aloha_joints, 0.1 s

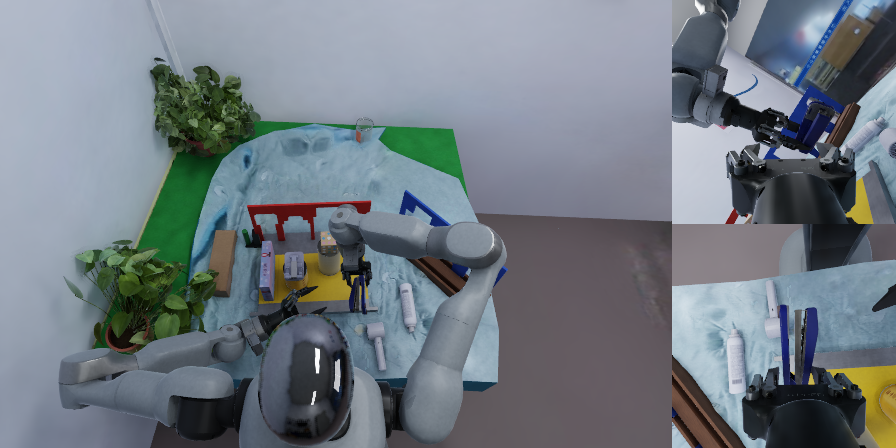R joints 46 70 -94 95 17 28 -75, 408 -111 212, -15 -16 -98, 0 99 -16, 46. L joints 47 -18 44 -121 18 -17 -28, 345 9 257, 47 -88 6, -46 -31 -83, 82. Camera -132 -40 1397, 55 1 -84, 2 -100 1
[0.817, -0.318, 0.770, -2.109, 0.313, -0.292, -0.489, 0.80, 0.805, 1.221, -1.640, 1.657, 0.294, 0.488, -1.308, 0.45]

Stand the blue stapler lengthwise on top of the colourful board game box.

[0.786, -0.333, 0.763, -2.092, 0.375, -0.329, -0.453, 0.81, 0.865, 1.151, -1.624, 1.719, 0.373, 0.478, -1.329, 0.40]
